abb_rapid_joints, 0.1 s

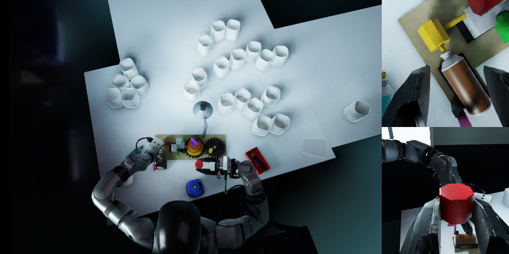R joints -23 -41 -9 -25 57 32 61, 231 -50 280, 9 99 8, 100 -9 0, 28. L joints -84 69 -87 -4 -101 42 14, 326 129 74, 41 -28 -87, -54 -84 1, 52. Camera 77 -22 1150, 33 0 -94, -1 -100 0
T_ROB_R: MoveAbsJ [-23.0,-41.5,-8.6,-25.1,56.6,31.8,61.2], vmax, fine, tool0;
T_ROB_R: g_MoveTo 28.2;
T_ROB_L: MoveAbsJ [-84.1,69.4,-86.8,-3.9,-100.6,41.9,14.2], vmax, fine, tool0;
T_ROB_L: g_MoveTo 52.0;

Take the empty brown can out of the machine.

T_ROB_R: g_MoveTo 0.0;
T_ROB_L: MoveAbsJ [-82.1,66.4,-86.2,-2.4,-108.6,40.8,24.4], vmax, fine, tool0;
T_ROB_L: g_MoveTo 52.1;
